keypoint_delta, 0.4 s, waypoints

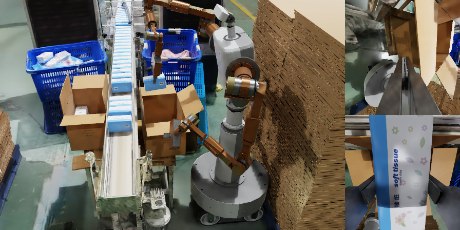R -117 979 1834, -17 99 -1, -15 -1 99, 55. L -12 1178 1483, -23 74 63, 3 -64 77, 0. Camera 1490, 0 56 83, 100 0 0

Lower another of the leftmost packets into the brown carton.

R531608503478496535489498454 L504503499501501500500501500
